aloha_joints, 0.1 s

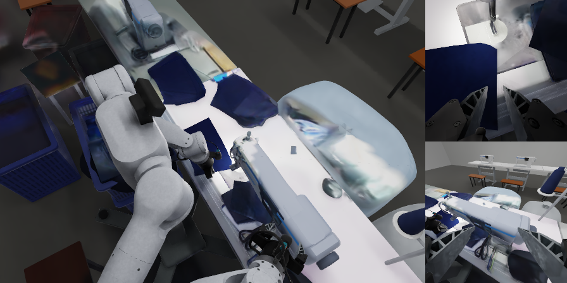R joints 14 57 -9 -128 54 32 50, 250 -400 347, 75 31 -59, 38 -92 0, 82. L joints 89 -64 -34 -116 -85 46 77, 242 17 19, 28 -9 -96, -30 -95 0, 29. Camera -29 -472 1180, 26 45 -85, 87 -49 0
[1.549, -1.117, -0.588, -2.017, -1.482, 0.810, 1.349, 0.35, 0.236, 0.993, -0.150, -2.234, 0.941, 0.557, 0.878, 0.99]

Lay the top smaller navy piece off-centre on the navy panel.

[1.546, -1.116, -0.588, -2.015, -1.483, 0.811, 1.351, 0.36, 0.236, 0.993, -0.150, -2.234, 0.941, 0.557, 0.878, 0.99]
